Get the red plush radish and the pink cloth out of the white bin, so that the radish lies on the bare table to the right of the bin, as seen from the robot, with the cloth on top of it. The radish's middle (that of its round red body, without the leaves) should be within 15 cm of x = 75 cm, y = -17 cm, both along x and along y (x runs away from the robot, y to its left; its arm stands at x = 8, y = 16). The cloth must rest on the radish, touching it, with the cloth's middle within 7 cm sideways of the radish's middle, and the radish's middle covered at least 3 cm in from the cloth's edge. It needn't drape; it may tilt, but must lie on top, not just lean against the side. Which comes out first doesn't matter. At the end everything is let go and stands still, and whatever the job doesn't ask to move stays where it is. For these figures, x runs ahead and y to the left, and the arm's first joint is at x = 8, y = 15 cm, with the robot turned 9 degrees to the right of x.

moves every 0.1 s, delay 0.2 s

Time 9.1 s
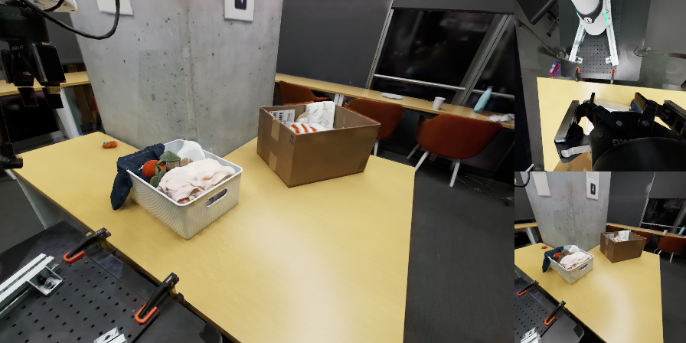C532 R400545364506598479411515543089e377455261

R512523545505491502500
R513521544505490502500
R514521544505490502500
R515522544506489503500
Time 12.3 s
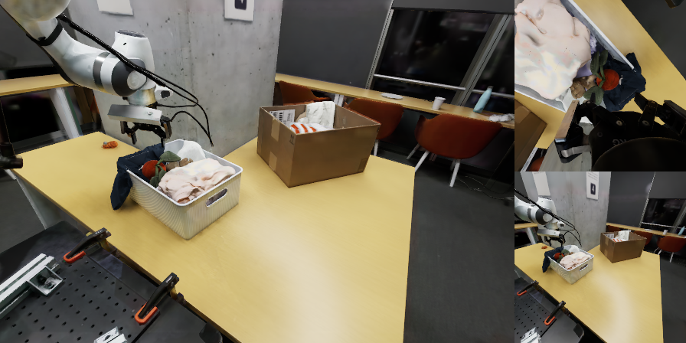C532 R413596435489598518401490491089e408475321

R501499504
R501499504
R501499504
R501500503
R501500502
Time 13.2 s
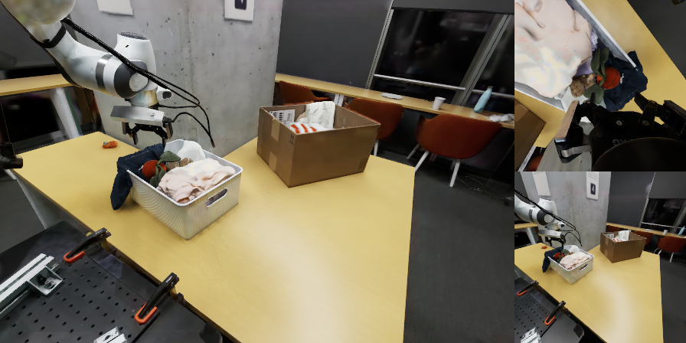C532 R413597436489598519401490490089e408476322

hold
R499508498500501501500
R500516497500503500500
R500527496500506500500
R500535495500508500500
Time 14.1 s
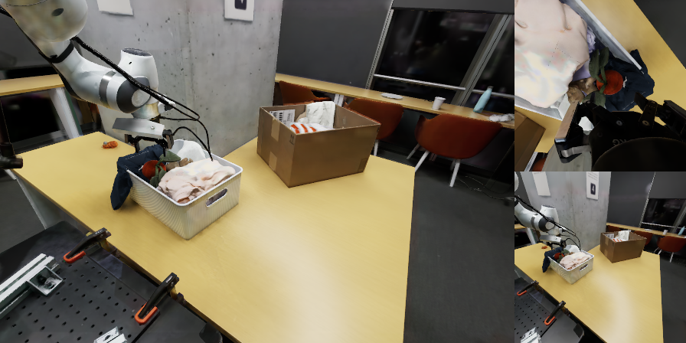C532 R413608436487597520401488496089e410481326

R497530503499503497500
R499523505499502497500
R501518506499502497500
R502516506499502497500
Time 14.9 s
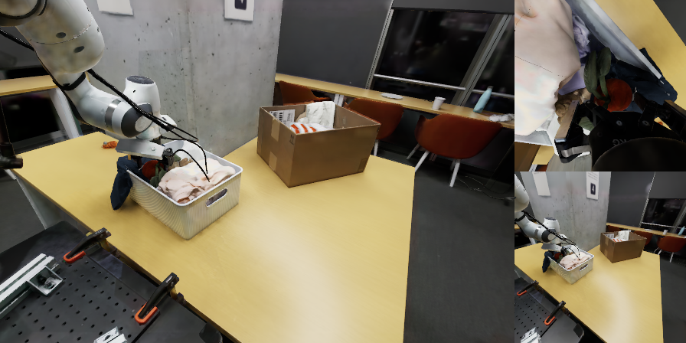C532 R411623437487597520401487499089e411489333

R502510503499502496500
R502509502499501496500
R502508502499501496500
R502508501499501497500
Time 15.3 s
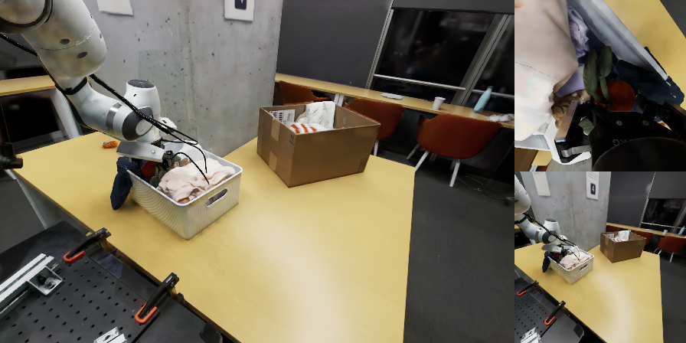C532 R411625438487597521401487499089e411491334

R501507500499501497500
R501507500499501497460
R501507499499501497460
R501507499498501497460
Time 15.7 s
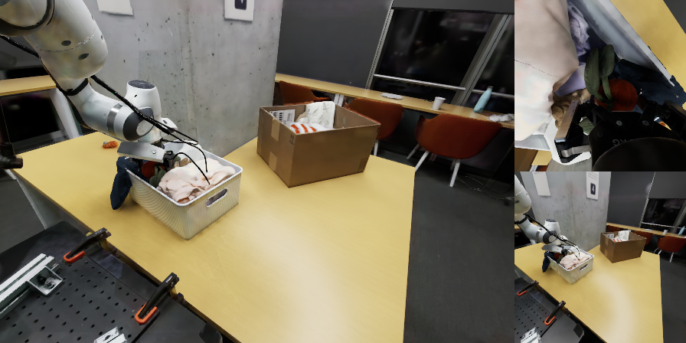C532 R411625439487597521401487499087e411491334

R500508497498501497460
R500507497498501497460
R500507497498501498460
R500506497
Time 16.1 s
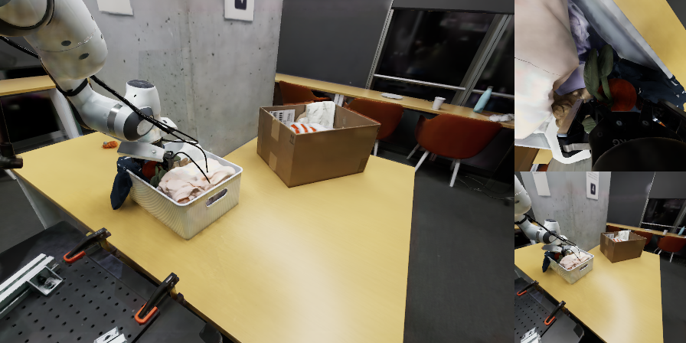C532 R411625439488597521401488499078e411491334

R500506497
R500506497
R500506497
R500506497
R500506497
R500506497
R500506497
R500506497
R500506497
R500506497
R500506497
R500499497
R500492497
R500479497
R500465497
R499445496
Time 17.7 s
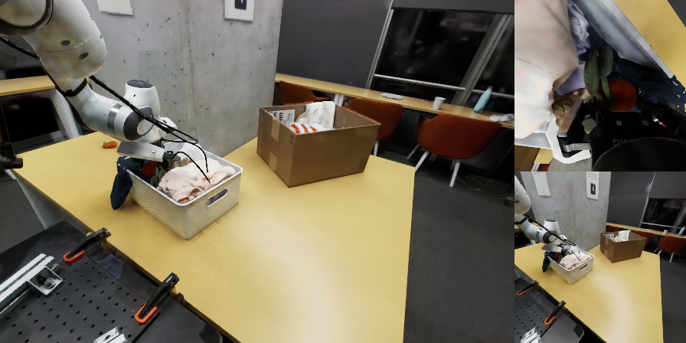C532 R412625439489597521401489500078e410490334

R499429494
R503417489
R508412483
R524422469497504502490
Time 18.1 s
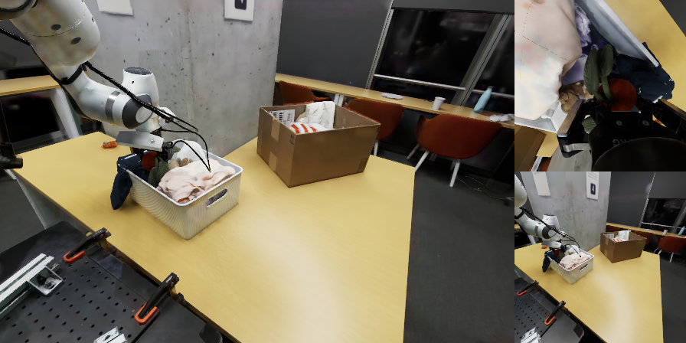C532 R412612442490597521401490499078e409485330

R538434457496507505490
R544455451495508506490
R543470451495507506490
R537480455496507506490
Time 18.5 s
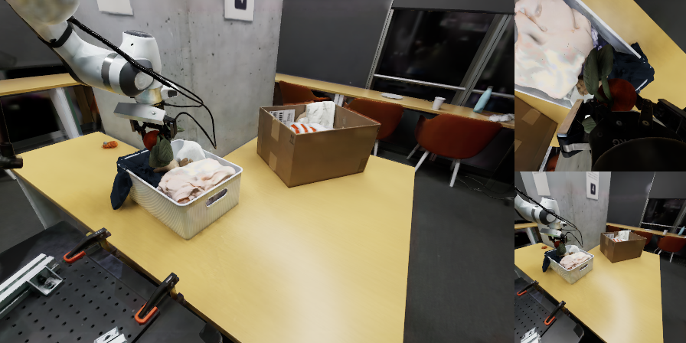C532 R422592437490597520401488506078e409476321

R520485466497504505490
R518487467497504506490
R520488467497505506490
R527487464497506507490
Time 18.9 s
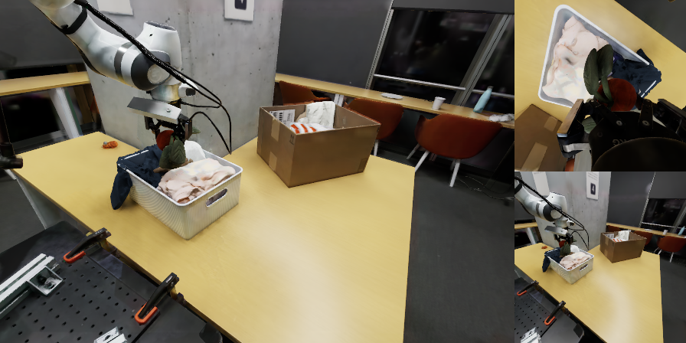C532 R435590428488598518402485514078e412472315

R523487468497505505490
R525487467497505506490
R526488466497506506490
R529488465497508507490
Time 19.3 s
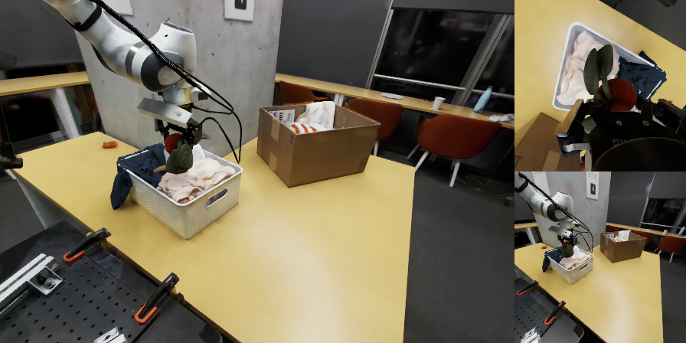C532 R444589422485597517404481522078e415472312

R523488470497506506490
R524487470497506507490
R525487471497507507490
R529486470497508508490
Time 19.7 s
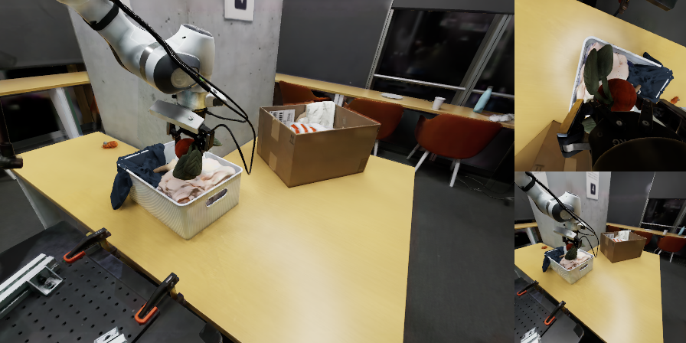C532 R454590414482597515408478531078e418471310

R523486476498506507490
R524486476498507507490
R526488476498507508490
R530489474498509509490
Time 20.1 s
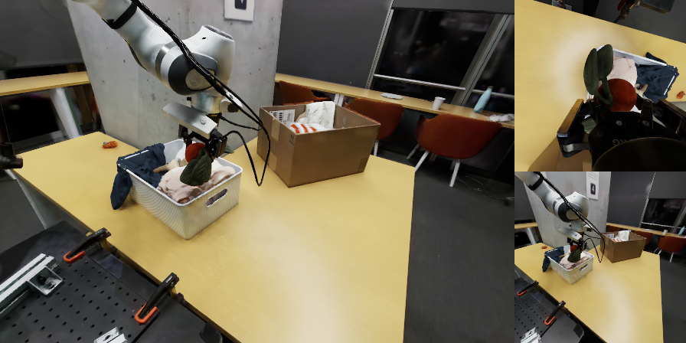C532 R464589407478597514412475540078e421471308

R524490480498507508490
R526491480498508508490
R527492481498508508490
R531492478498510509490
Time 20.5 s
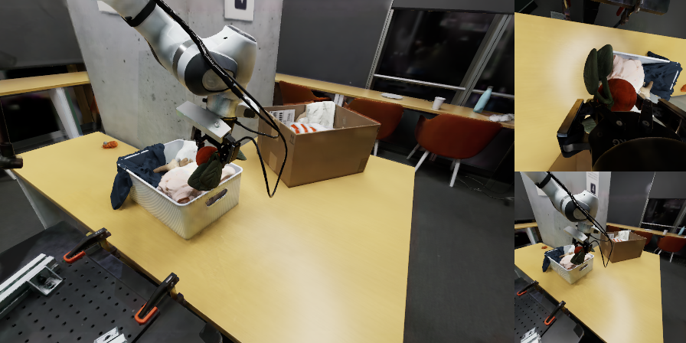C532 R473588399475596513417472549078e424472306

R525492483498508508490
R527493483498509508490
R528494483498510509490
R532495480498511509490
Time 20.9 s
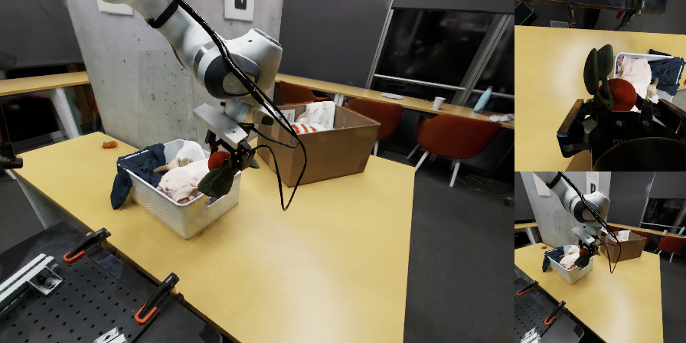C532 R483588393471595512423469556078e428474305

R525494485498509508490
R526497484498510508490
R527500484498510508490
R531502482498511509490
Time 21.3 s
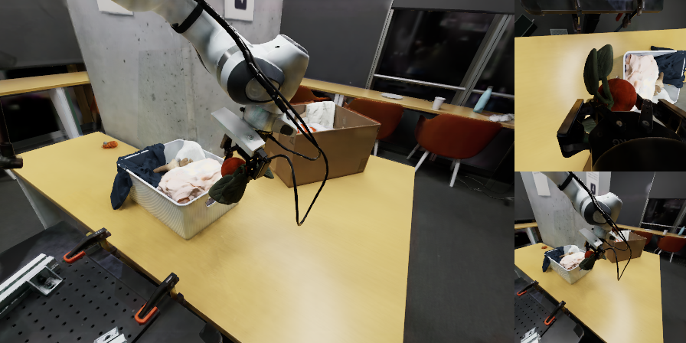C532 R493589386467594512430467564078e433478305

R525500486499509508490
R526505486499509508490
R526509486499509508490
R529513485498510508490
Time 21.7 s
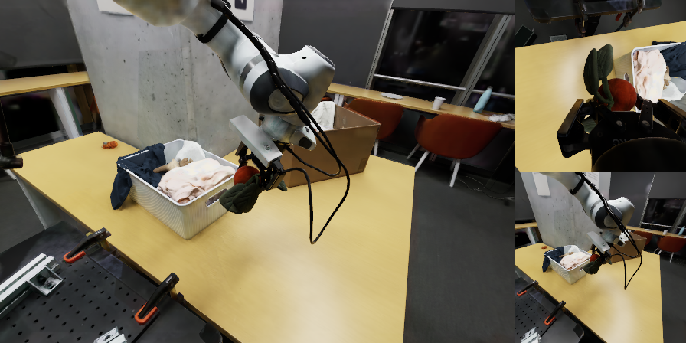C532 R502593380464592513438466570078e439482305

R522509489499508507490
R521513490499508507490
R520517491500508507490
R522522490499509508490
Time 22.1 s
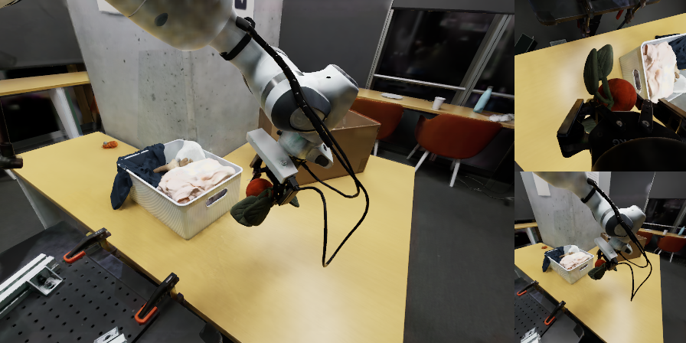C532 R510599375461591513445466576078e445489305

R518517492500507507490
R516521494500507507490
R515525495500507506490
R515529495500507506490
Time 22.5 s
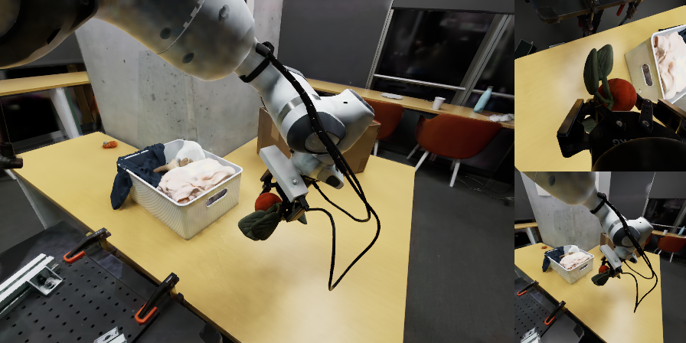C532 R516608371458590514451465580078e450497305

R511522497500506505490
R510525499501505505490
R509527500501504504490
R509532500501503503490
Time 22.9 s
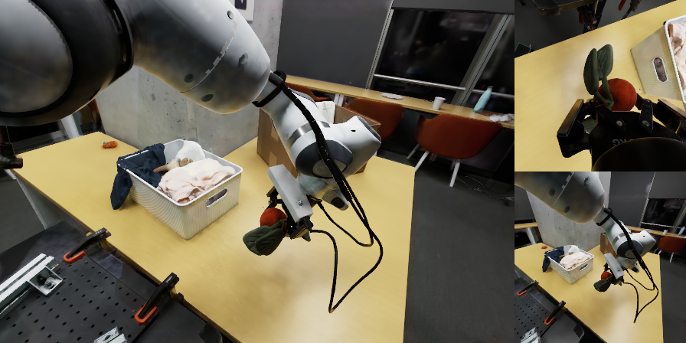C532 R520619368457589514456465583078e455506306

R508524501502502503490
R507528502502502502490
R508529503502502501490
R508530503503502501490
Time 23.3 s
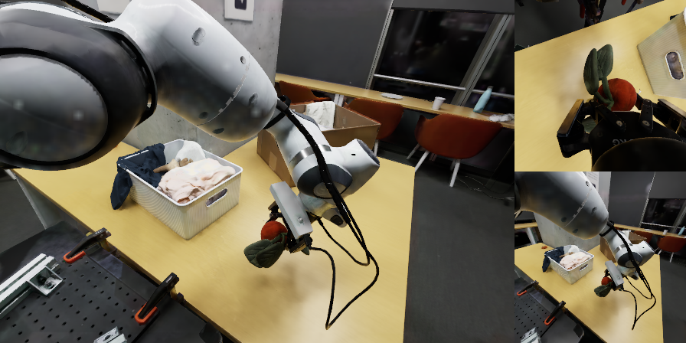C532 R521630367455588514458465584078e457514307

R507522503503501501490
R507519504503501501490
R507514504503501500490
R506512505503501500490
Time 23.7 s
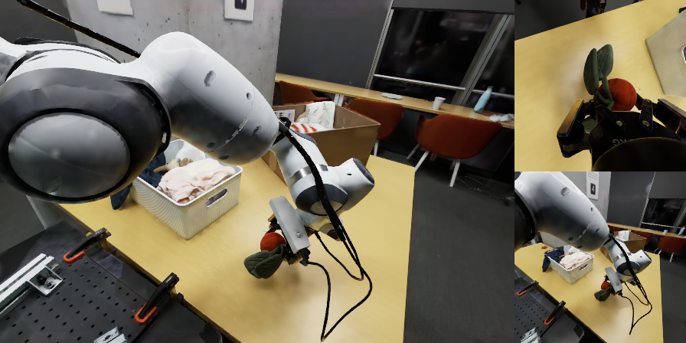C532 R521640367454588514459465584078e459522307

R505510504503501500490
R505507504503500500490
R505505504503500500490
R505503504504500500490
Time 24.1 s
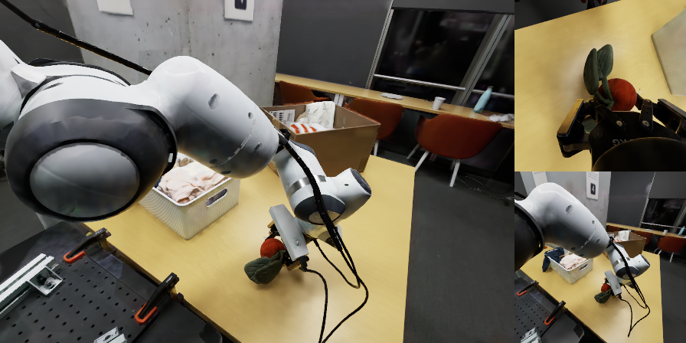C532 R521645367455588514459466584078e460527308

R504503504504500500490
R504503504503500501490
R503502504503500501490
R503499504503500501490
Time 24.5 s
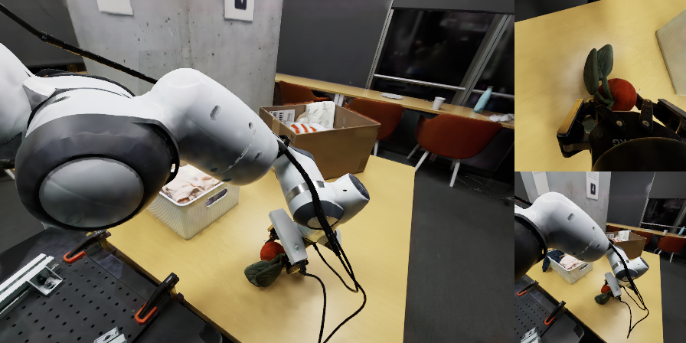C532 R522648367455588514459466584078e460529308

R502499503503500501490
R501498503503500501490
R501498503503500501490
R501498503503500501490
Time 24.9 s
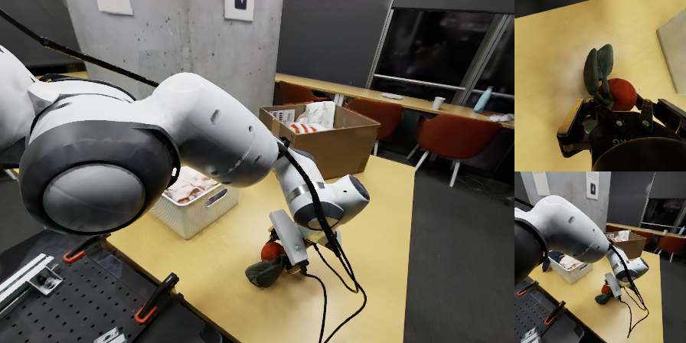C532 R522648367455588514459465584078e460530308

R501498503503500501490
R501498503503500501490
R500498502503500501490
hold
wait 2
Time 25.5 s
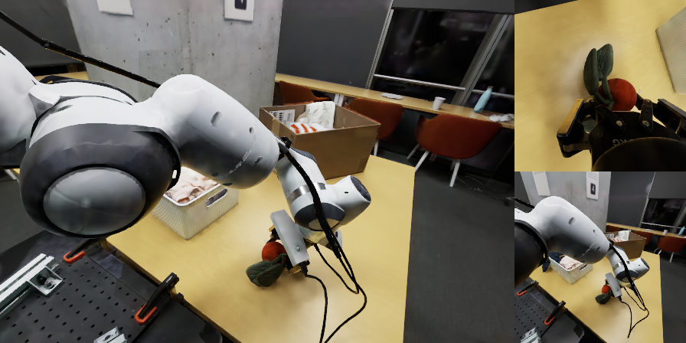C532 R523648368455588516459463583078e460531307

hold
hold
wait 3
R499499499499500501514
R499499499499500501511
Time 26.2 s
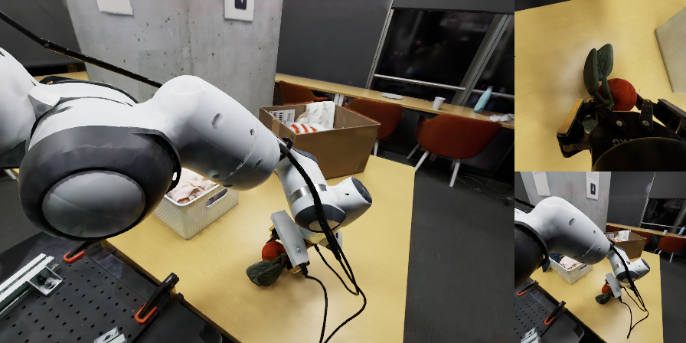C532 R523648368455588517459463583078e460531307

R500499500499500500511
R501500500499500500506
hold
hold
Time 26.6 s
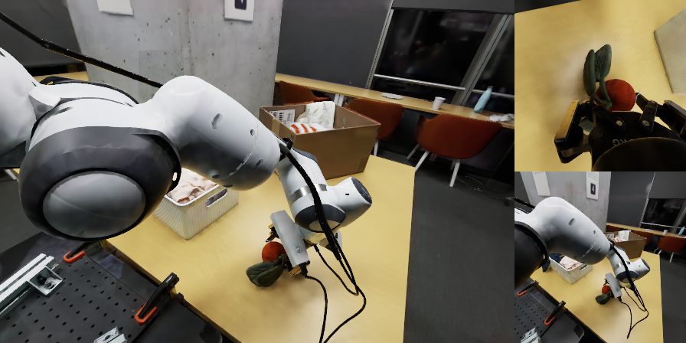C532 R522648368454587517459462583089e460531307

hold
hold
hold
hold
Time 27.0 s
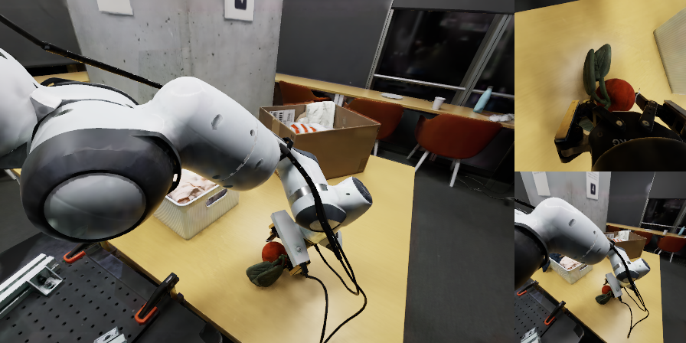C532 R523648368454587517459462583089e460531307

hold
R504492497
R508484496
R516470493
R521460490499500498500
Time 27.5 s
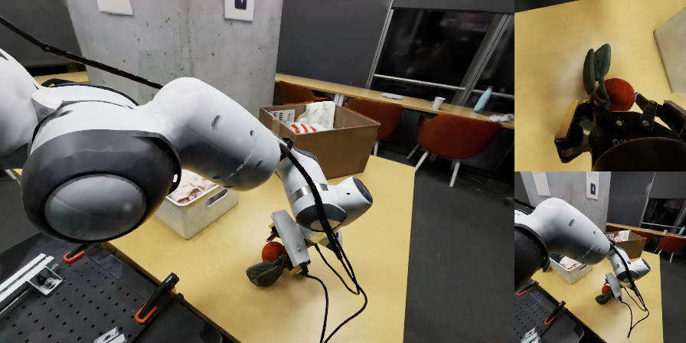C532 R523647368454587517459462583089e460531307

R525446487497498495500
R525436485495496492500
R518427486493495490500
R510423488492494488500
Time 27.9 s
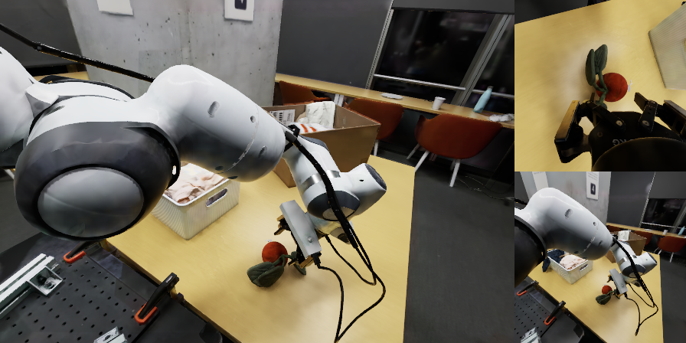C532 R531635367457589515457465583089e460527307

R493424493490492487500
R480427497488491485500
R464436505488491483500
R453445512488491482500
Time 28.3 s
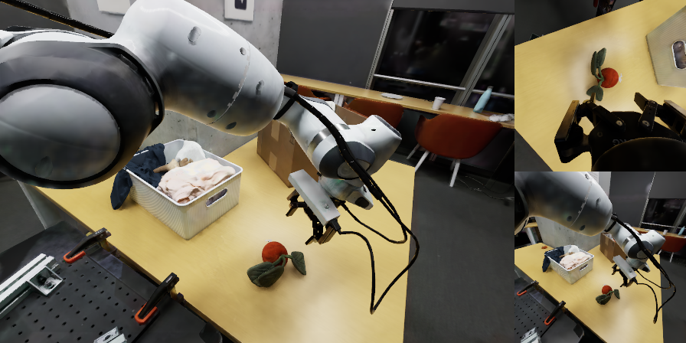C532 R535613368468595507447476582089e455512308

R447460513489491483500
R446472511490492484500
R450480508491493485500
R454486507492493485500
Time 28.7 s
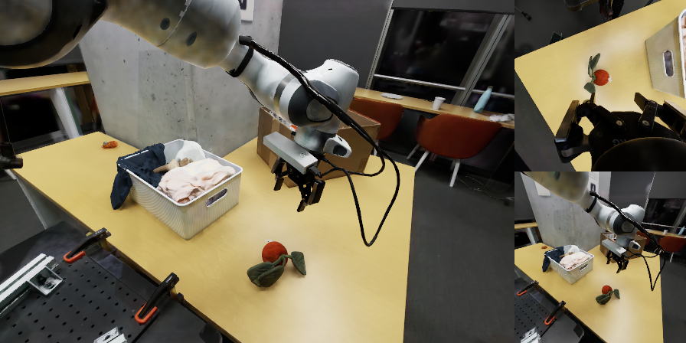C532 R524599377484599494438495578089e443494313

R456488508492492484500
R457489510492492484500
R456491513493492484500
R456491515493491485500
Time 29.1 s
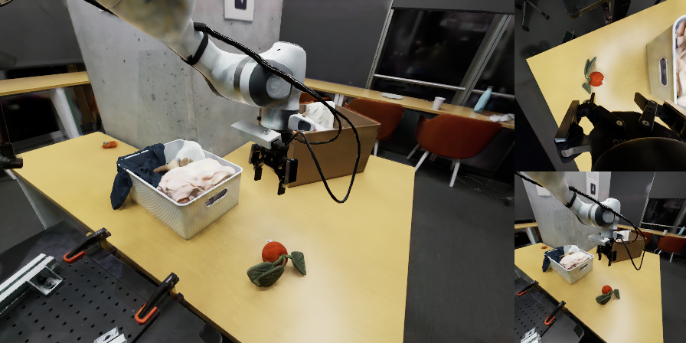C532 R512595383499599484433511573089e431485317

R458492515493491485500
R459494516493491485494
R459495518493491484494
R460496518494491485500
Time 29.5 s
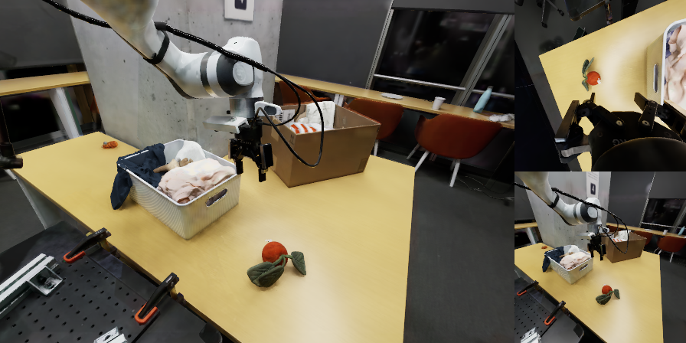C532 R500594391515596476431527567088e422481320

R460496519494491485500
R461496520494490485500
R462496519493491486500
R461497519493491486500
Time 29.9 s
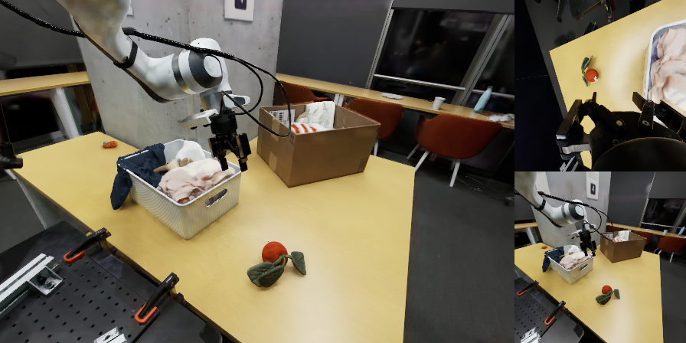C532 R488593399531591471431542559082e413481324

R462498519492491486500
R463500520492492486500
R464501522492492487494
R465501525492492487494
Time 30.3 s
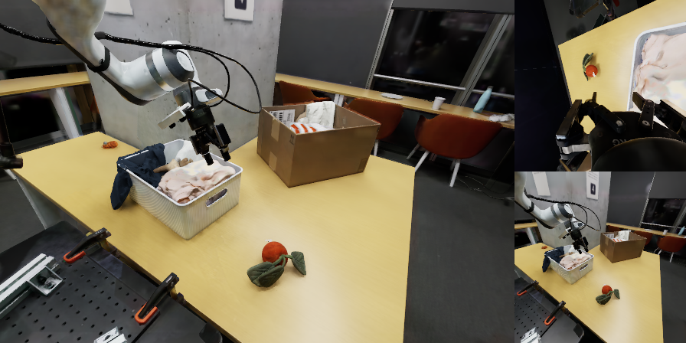C532 R475592406545583468434555551082e405482328

R467500527492492487495
R467501528492492487500
R467502530492493487500
R467503530493493488500
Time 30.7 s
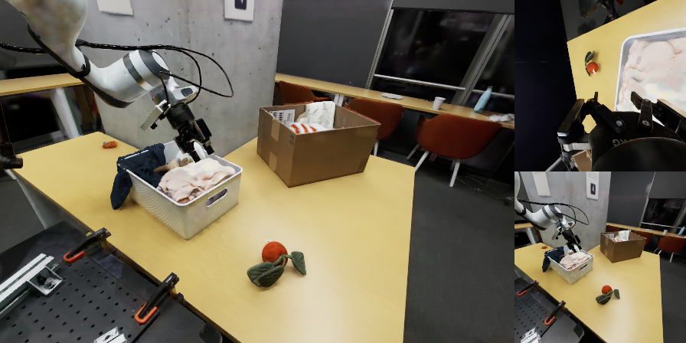C532 R464592414557575466438566542076e398486333

R468506531493493489500
R468509531493493489500
R469510531493493489500
R471514530494494490500
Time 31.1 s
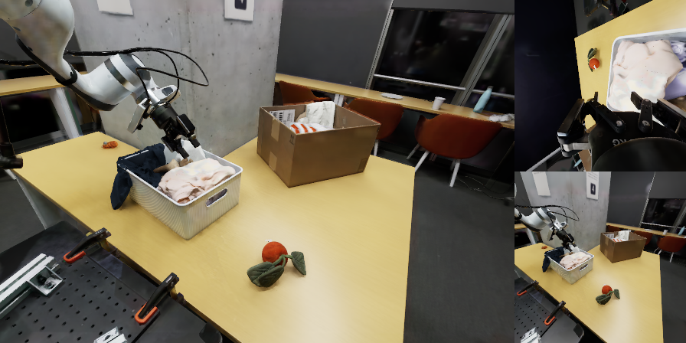C532 R452592422567566465444575534076e391493339

R474516528495495492500
R479516525496496494500
R485514521496496495500
R491510516497497496500
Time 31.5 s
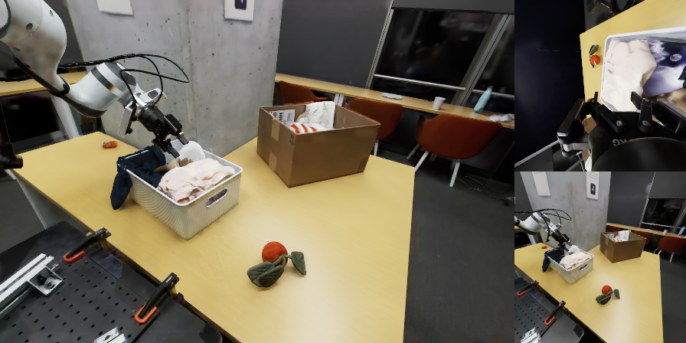C532 R443596429573558465449581529076e385503345

R494509513497497497500
R495508511498497498500
R495508509498497499500
R495507508497497499500
